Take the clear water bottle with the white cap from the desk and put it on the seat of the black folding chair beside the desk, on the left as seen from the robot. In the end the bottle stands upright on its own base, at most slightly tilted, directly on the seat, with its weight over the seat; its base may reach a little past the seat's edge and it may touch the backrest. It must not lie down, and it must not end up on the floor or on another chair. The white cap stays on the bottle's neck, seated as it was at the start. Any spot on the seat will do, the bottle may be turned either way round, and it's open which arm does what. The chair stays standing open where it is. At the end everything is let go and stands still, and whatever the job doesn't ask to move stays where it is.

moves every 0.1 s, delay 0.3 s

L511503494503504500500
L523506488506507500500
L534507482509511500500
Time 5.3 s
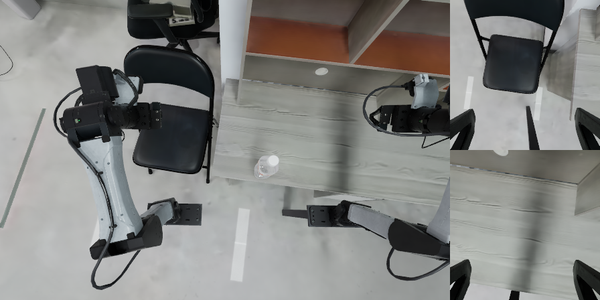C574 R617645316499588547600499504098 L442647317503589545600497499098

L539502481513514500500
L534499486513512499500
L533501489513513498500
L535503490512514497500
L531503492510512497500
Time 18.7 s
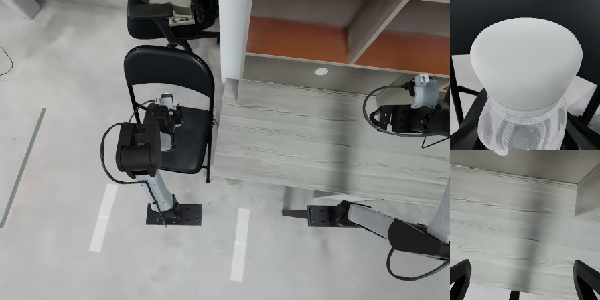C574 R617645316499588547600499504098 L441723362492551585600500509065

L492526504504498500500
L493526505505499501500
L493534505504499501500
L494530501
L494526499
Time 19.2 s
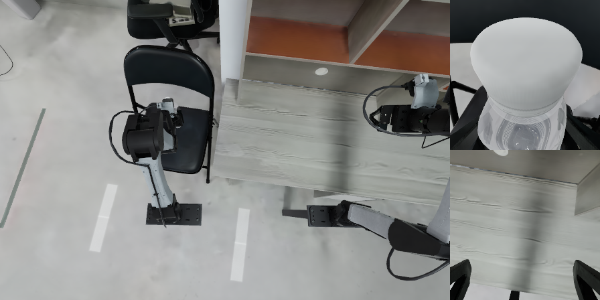C574 R617645316499588547600499504098 L438734364490550586599500511065

L495520501503499500500
L496521501503499500500
L496522497
L497518496
L497512497
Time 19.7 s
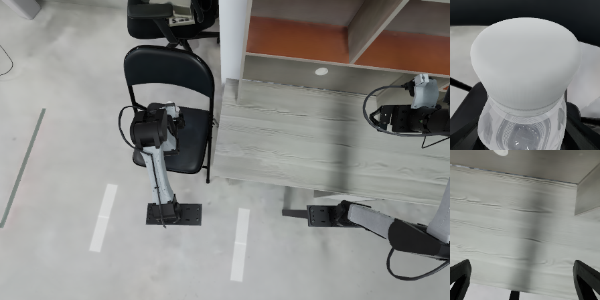C574 R617645316499588547600499504098 L437748366490548587599500512065

L497510497
L497510497
L497512495
L497513494
L497513494
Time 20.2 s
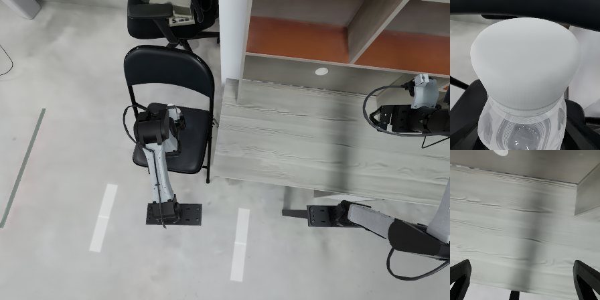C574 R617645316499588547600499504098 L437754367490547588599500512065

L497512494
L497509494
L497507494
L497505494
L497505494
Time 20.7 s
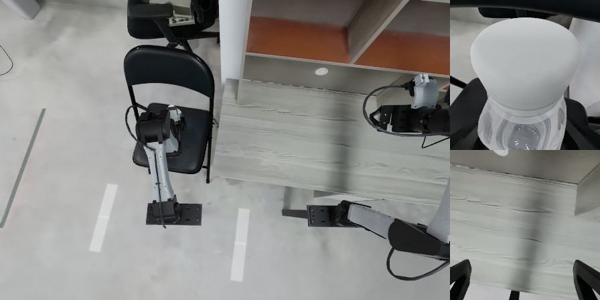C574 R617645316499588547600499504098 L437757367489547588599500512065

L497505494
L497506494
L498505494
L499504495
L501502496
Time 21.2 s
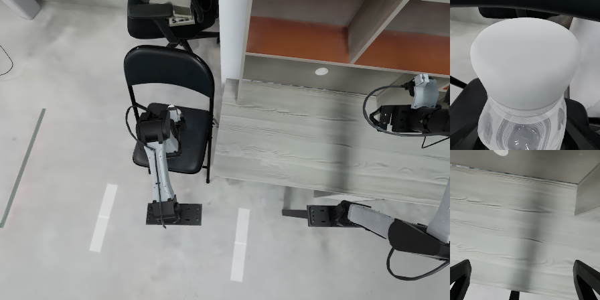C574 R617645316499588547600499504098 L437757367489546588599500512065

L501501497
L501501498
hold
hold
hold
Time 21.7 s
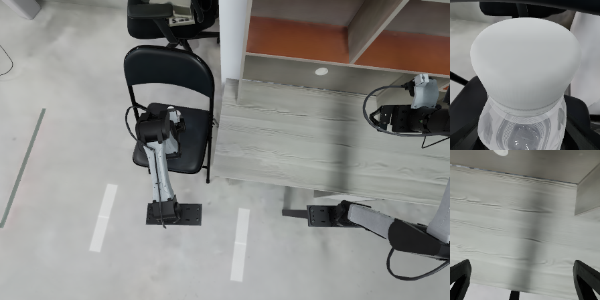C574 R617645316499588547600499504098 L436758365489547587599500513065

L500503500
L500506500
L500507500
L500507502
L499504504
L499503506
L499503505
L499504505
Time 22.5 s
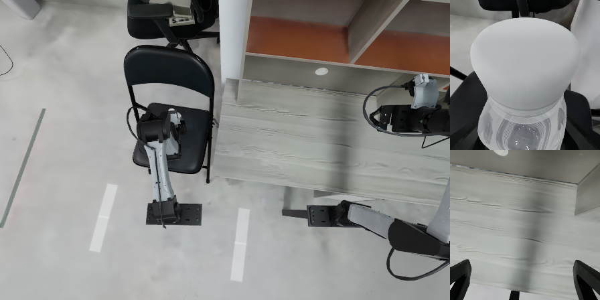C574 R617645316499588547600499504098 L436762364489549586599500513065

L499504504
L500500500
L500500500
hold
hold
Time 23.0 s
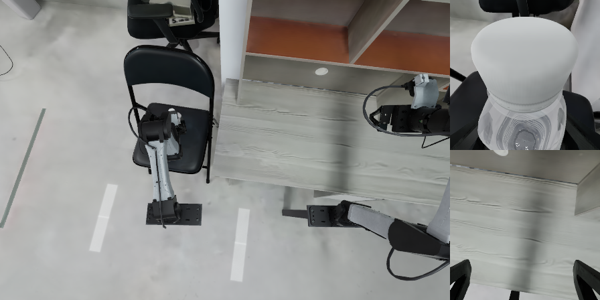C574 R617645316499588547600499504098 L436763365488547588599500513065

hold
L500501500499500500534
L500501500499500500534
L500501500499500500520
hold
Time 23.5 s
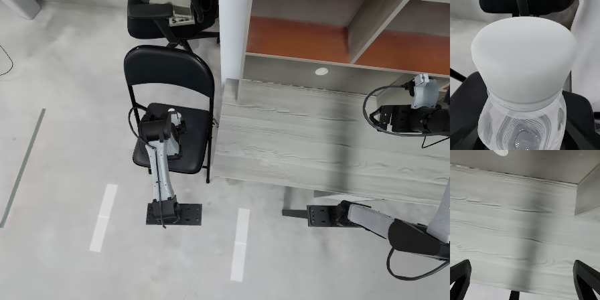C574 R617645316499588547600499504098 L436763364488547588599500513071

hold
hold
L501487494
L502473488
L503451480498500499500
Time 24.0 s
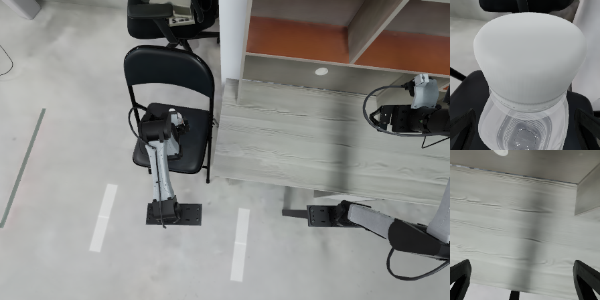C574 R617645316499588547600499504098 L436764364488547587599500513097

L503431480498500499500
L503421481495500499500
L503423479492500498500
L503454483491500498500
L503487486491500498500
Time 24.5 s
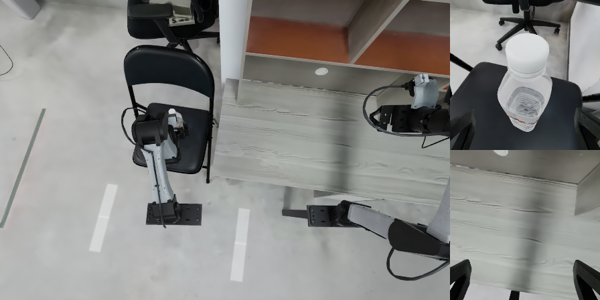C574 R617645316499588547600499504098 L437751354489554583599500513097

L502515488490500498500
L502520488491500498500
L502512492495500498500
L501508495497500499500
L501505497
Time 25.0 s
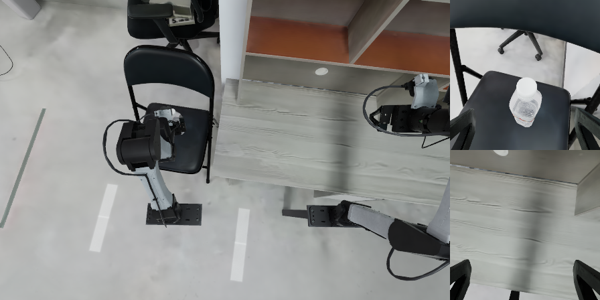C574 R617645316499588547600499504098 L438733352489557582599500513097

L501503499
hold
hold
hold
L500498501
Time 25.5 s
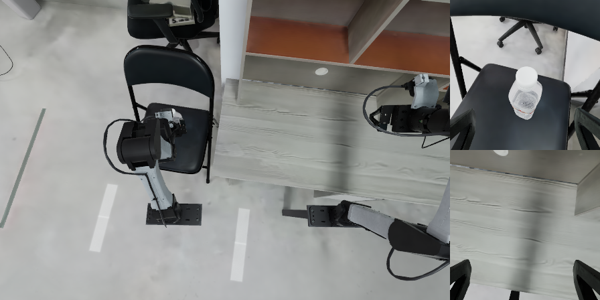C574 R617645316499588547600499504098 L438736350490560579599500513097

L500498501
L500498501
L500498501
L500498501
L500498501
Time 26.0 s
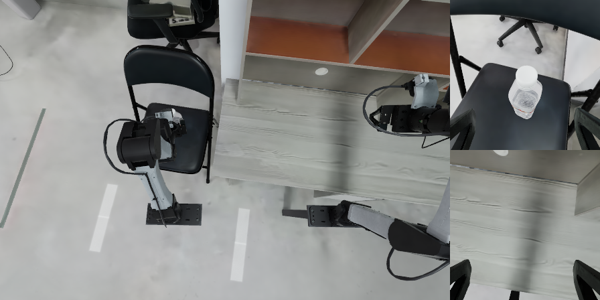C574 R617645316499588547600499504098 L438736350490560579599499513097

L500498501
L500498501
L500498501
L500498501
hold
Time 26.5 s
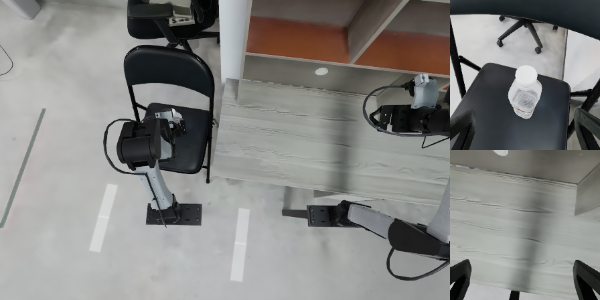C574 R617645316499588547600499504098 L438736350490560579599499513097

hold
hold
hold
hold
hold
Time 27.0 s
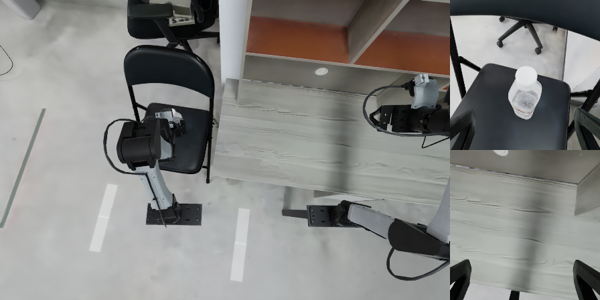C574 R617645316499588547600499504098 L438736350490560579599499513097

done
